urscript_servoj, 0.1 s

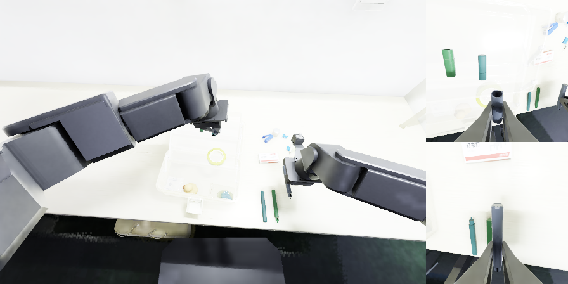R joints -29 43 70 -108 -74 -57 56, 415 -198 92, 3 13 -99, -1 -99 -13, 11. L joints 51 -18 -73 89 77 57 -69, 543 21 178, 0 -25 -97, -11 -96 25, 12. Torso joints 25. Base. Camera 219 25 645, 52 1 -86, 0 -100 -1
servoj([-0.5066, 0.7532, 1.2297, -1.8803, -1.2895, -0.9881, 0.9711]) # right
rq_move(227) # right
servoj([0.8905, -0.3086, -1.2812, 1.5525, 1.3463, 0.9893, -1.1985]) # left
rq_move(224) # left
set_torso([0.025])
set_base([0.000, 0.000, 0.0000])

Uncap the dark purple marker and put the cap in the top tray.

servoj([-0.4168, 0.7531, 1.2824, -1.9213, -1.1966, -1.1077, 0.9442]) # right
rq_move(255) # right
servoj([0.9827, -0.3402, -1.3776, 1.4471, 1.3114, 0.8926, -1.2784]) # left
rq_move(255) # left
set_base([0.000, 0.000, 0.0004])
